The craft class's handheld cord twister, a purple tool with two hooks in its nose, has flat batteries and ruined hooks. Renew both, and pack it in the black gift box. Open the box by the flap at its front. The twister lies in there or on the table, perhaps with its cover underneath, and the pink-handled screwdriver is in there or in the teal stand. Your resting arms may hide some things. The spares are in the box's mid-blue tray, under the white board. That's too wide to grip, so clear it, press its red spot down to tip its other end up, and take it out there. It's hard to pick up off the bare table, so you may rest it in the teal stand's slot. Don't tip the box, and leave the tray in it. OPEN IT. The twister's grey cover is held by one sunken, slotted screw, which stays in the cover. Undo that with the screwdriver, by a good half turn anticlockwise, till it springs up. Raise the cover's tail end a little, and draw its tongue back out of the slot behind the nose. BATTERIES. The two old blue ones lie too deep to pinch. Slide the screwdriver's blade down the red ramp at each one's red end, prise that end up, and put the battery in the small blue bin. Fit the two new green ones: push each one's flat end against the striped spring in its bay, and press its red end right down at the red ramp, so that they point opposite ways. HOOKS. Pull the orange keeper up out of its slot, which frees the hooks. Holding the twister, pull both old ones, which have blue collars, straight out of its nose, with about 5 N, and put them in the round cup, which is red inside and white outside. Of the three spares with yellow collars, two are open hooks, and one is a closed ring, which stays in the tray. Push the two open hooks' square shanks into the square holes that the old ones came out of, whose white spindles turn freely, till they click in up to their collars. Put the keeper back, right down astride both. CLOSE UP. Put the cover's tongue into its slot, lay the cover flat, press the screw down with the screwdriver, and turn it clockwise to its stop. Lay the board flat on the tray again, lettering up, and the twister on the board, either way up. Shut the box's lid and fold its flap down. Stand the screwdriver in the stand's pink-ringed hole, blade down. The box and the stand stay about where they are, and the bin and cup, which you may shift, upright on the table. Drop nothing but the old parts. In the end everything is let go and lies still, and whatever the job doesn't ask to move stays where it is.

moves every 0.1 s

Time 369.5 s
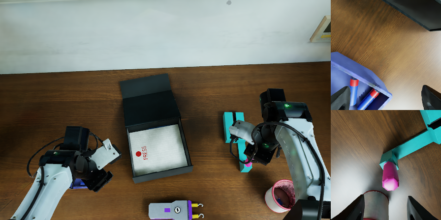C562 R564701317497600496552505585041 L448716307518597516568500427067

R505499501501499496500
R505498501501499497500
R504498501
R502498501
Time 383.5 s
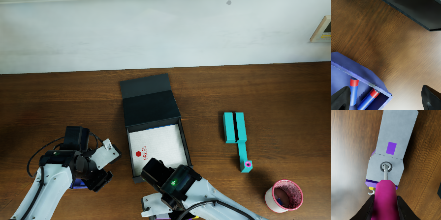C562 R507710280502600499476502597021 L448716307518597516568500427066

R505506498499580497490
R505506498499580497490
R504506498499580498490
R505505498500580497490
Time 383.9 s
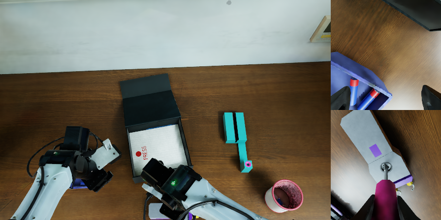C562 R507710281501600498557501582021 L448716307518597516568500427066

R505505498500580497490
R505505499500580497490
R505505499500580497490
R505504499500580497490
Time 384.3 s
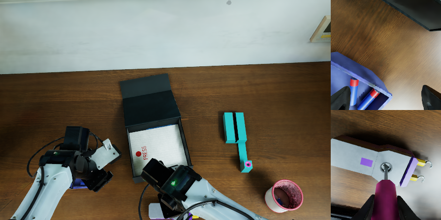C562 R507711282500600497598501522021 L448716307518597516568500427066

R505504499500580497490
R505504499500580497490
R505503499500580496490
R505503499500580496490
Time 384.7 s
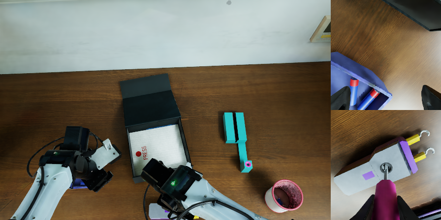C562 R508711283499600498586499449021 L448716307518597516568500427066

R505503499501580496490
R504502499501558497490
R504502499500537497490
R504502499500519497490
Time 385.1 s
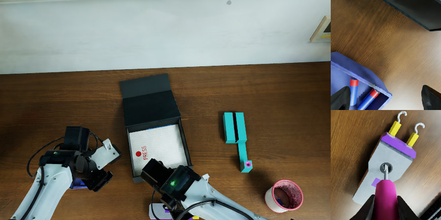C562 R508711283499600498549499413021 L448716307518597516568500427066

R504502499500511498490
R504502499500506498490
R504502499500504498490
R504502499500503498490
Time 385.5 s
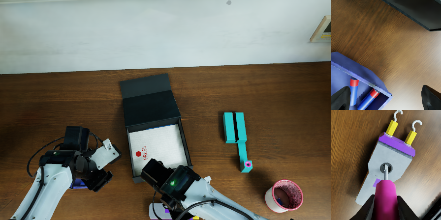C562 R509711283499600498543499410021 L448716307518597516568500427066

R504502499
R504502499
R504502499
R503502499
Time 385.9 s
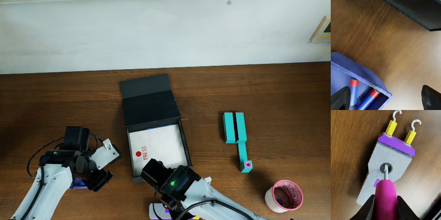C562 R509711283500600498541499409021 L448716307518597516568500427066

R503502499
R503501500
R503501500
R503501500
R500500503500491499490
R498498506500483500490
R494487508502484502490
R491476510504489504490
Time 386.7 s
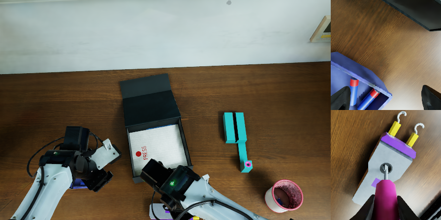C562 R509711282501600497551497414021 L448716307518597516568500427066

R491471511504494505490 L519492490500508500500
R487468514505496507490 L538484479501517499500
R490462515505495506490 L552477471502523498500
R494457515504494506490 L555474470503524497500
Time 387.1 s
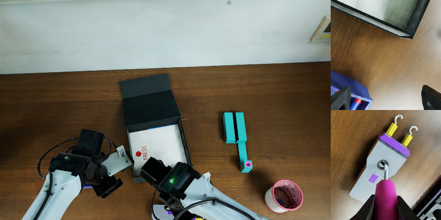C562 R511707281504600495553493416021 L458712303520597514558500418066

R513462527505482507490 L556482468502524496500
R532471540505470508490 L557488469501525496500
R546473546505460508490 L557500469501524496500
R550473544506453508490 L556510469500524496500
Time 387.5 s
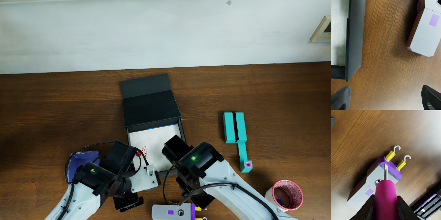C562 R521702289505600492566491426021 L477708292526596509532501405066

R551474542506448508490 L553522469500523496500
R552475542506446507490 L549534466497522498500
R553474544507445507490 L537539470495517500500
R552471549509445507490 L526538475495513501500
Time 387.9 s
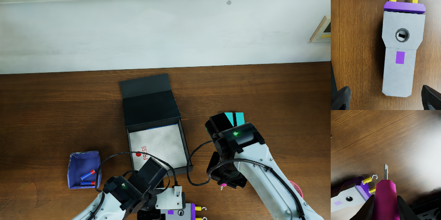C562 R543699301503600491593494465021 L496716284533594505505503400066

R553472551509444506490 L512532484496507501500
R555475551507444504490 L504529489497504502500
R550487546507448503490 L499521493497502502500
R545496543508452503490 L499514494497502502500
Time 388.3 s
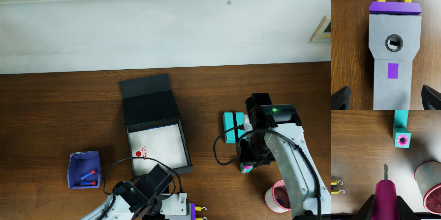C562 R560698311501599490600499509021 L499722282533594502502502400066

R527503531508465502490 L499509495498502502500
R513504526509477502490 L499508495498502501500
R503497519508487502490 L499508495
R501495513506493502490 L499508495498502501500
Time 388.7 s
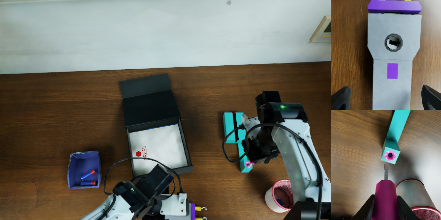C562 R565701315502600492595501531021 L498723282533594502501502400066

R501493513506496502490 L499506496
R501492513506497502490 L500504497
R501492513506498502490 L501502498
R501492513507499502490
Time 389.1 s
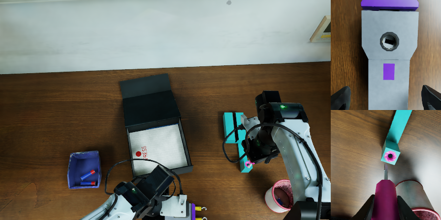C562 R565701316502600493594501533021 L498725281532595500500500400066

R501492512506499501490
R501492508505500501490
R500492507504500501490
R500493506504500501490
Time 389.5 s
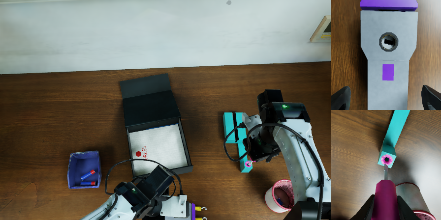C562 R565701317502600496594500534021 L498725281532595500500500400066

R499494505503500501490
R499496502
R499496501
R499498500
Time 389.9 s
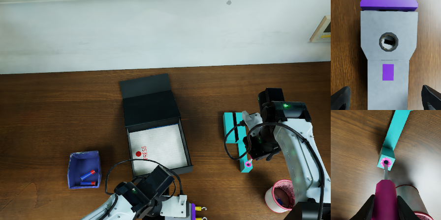C562 R565700318501600497594500534021 L498725281532595500500500400066

R499498500
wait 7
R500502499
R501505499
R501508498
R501511495
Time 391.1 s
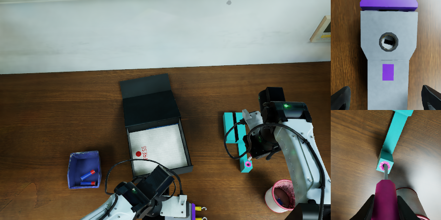C562 R565700320501600500594499534021 L498725281532595500500500400066

R501511493
R501511491496500500490
R501510492497500500490
R501509492497500500490
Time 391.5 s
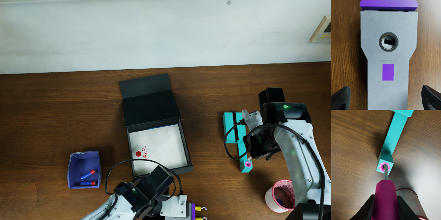C562 R565700320501600500594499534021 L498725281532595500500500400066

R501509492497500500490
R501509492497500500490
R501507494
R500504497
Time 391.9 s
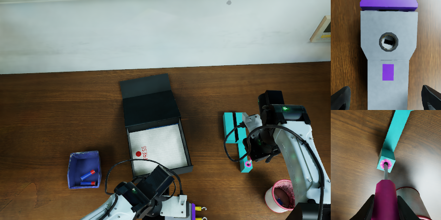C562 R565702318501600498594500533021 L498725281532595500500500400066

R500502499
hold
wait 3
R500506500
R500511500
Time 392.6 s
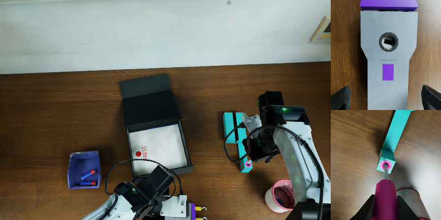C562 R565703318501600498594500534021 L498725281532595500500500400066

R500517499
R500519499
R499519499
R499516499
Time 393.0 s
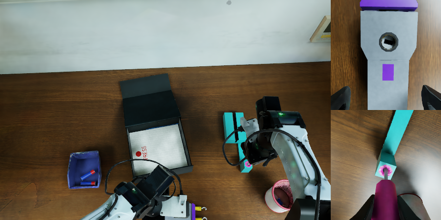C562 R566709318501600499594499534021 L498725281532595500500500400066

R499514500
R500513500
R500513500
R499513500
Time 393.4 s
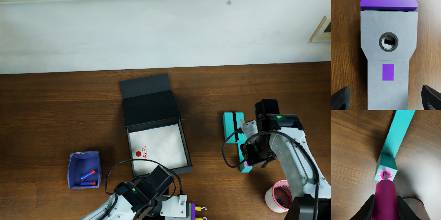C562 R566712318501600500594499534021 L498725281532595500500500400066

R499514500
R500513500
R499511500
R499509500
